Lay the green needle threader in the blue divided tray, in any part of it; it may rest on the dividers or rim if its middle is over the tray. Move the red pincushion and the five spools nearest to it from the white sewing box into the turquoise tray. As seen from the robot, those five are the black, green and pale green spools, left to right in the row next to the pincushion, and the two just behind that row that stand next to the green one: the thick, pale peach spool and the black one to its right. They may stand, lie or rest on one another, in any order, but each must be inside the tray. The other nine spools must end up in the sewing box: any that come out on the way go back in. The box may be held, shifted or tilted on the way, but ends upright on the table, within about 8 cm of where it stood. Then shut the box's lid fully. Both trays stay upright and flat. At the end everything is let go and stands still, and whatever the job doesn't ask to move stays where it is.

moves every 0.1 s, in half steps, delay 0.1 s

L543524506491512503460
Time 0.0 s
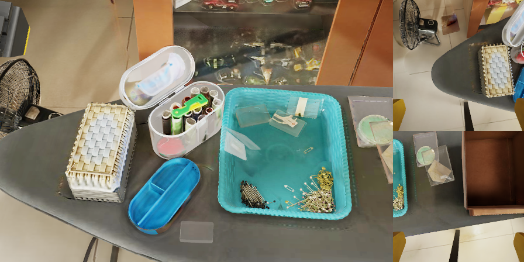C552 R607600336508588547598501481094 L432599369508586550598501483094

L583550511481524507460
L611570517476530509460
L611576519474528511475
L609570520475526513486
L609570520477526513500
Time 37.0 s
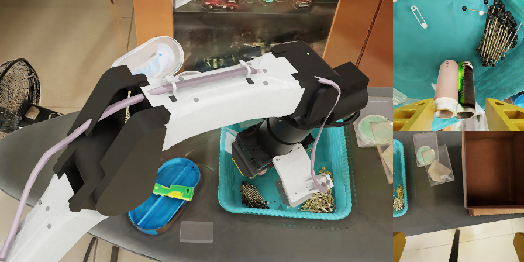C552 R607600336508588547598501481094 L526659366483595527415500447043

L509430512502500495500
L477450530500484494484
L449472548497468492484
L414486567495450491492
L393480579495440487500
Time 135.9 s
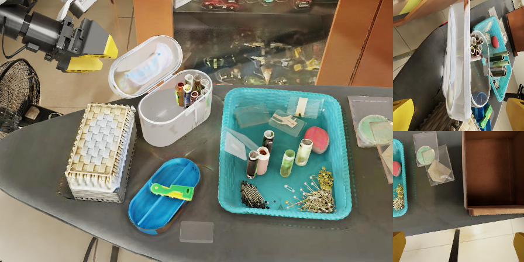C552 R606600336508588547598501481094 L462644407584554501549425456079

hold
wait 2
L507504502499502498500
L513510502496502495500
L520514501494502494500
L523520500492504495500
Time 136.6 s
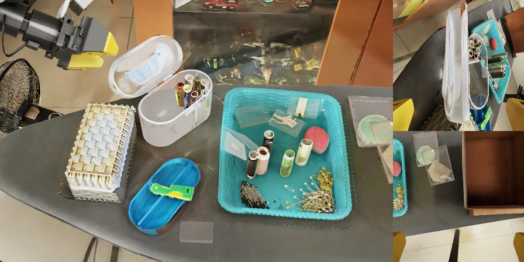C552 R606600336508588547598501481094 L463643408585553501548424455079

L525518499494502496500
L530516500
L534518494495502498500
L534522488489502500500
L532526484487500500500
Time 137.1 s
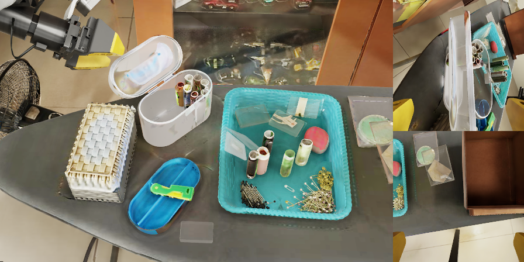C552 R606600336508588547598501481094 L465645410586551502546424453079

L532528484489500500500
L531528480487500500500
L531522480487500500500
L524514483489500500500
L517510483491500499500
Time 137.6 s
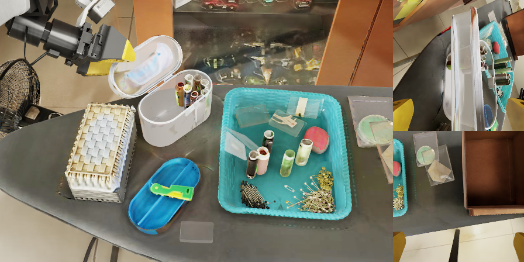C552 R606600336508588547598501481094 L470649410586551501546423455079

L514506484492500501495
L511506483492500501495
L511504483494502500490
L511504483494502500490
L511504483494502500490
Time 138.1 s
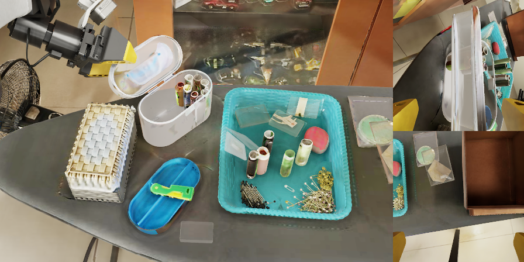C552 R606600336508588547598501481094 L470650410586551501546423456069

L511504483494502500490
L512504485494502500490
L512504485494502500490
L512504485496502499490
L512504485496502499490
